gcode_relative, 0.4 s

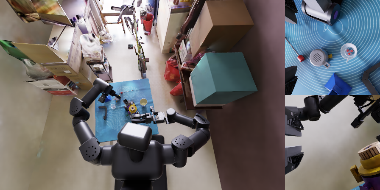R 238 59 329, -5 100 5, -49 2 -87, 20. L 507 241 173, 6 -17 -98, 55 83 -11, 82. Camera 74 -34 1341, 35 0 -94, -2 -100 -1

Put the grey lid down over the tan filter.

T1 G91 G1 X0.0 Y0.0 Z0.0 A0.0 B0.0 C0.0 S20.4
T2 G91 G1 X12.3 Y14.4 Z-42.3 A-0.1 B-3.5 C-7.6 S82.4
